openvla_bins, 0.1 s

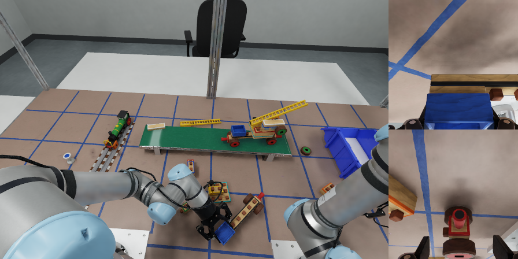R 630 309 834, -72 49 50, 4 74 -67, 73. L 114 390 754, 56 80 22, 74 -60 30, 64. Camera 897, 1 -67 -74

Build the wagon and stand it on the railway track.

127 128 129 128 128 128 204 128 128 128 128 128 128 70
